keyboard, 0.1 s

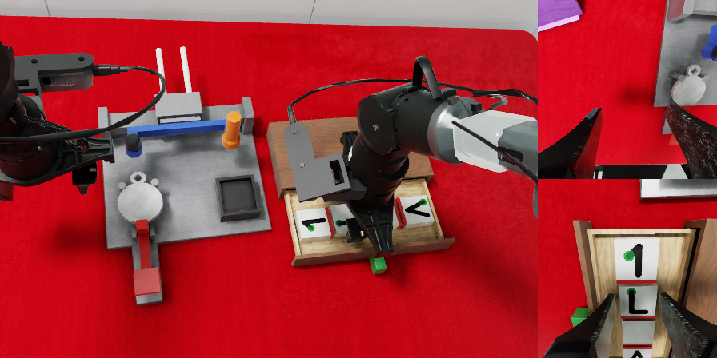R 193 662 316, 0 100 0, -18 0 98, 51. L -177 588 298, -1 100 7, 98 0 18, 74. Camera 690, 11 87 48, 99 -13 0

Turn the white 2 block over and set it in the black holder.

R> d2 r8 w1 z2
